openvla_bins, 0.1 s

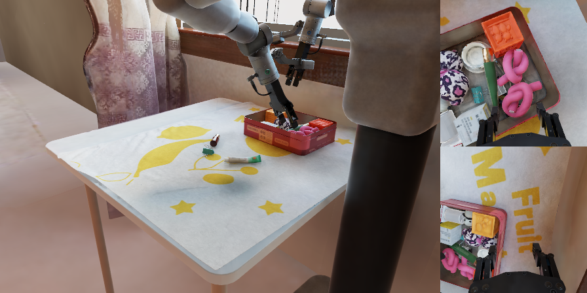R 258 -229 1136, -26 92 30, 59 -9 80, 56. L 200 -73 934, 44 80 41, 35 27 -90, 57. Camera 384, 0 -92 -40

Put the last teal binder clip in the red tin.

128 128 128 128 128 128 199 119 126 125 126 120 128 159
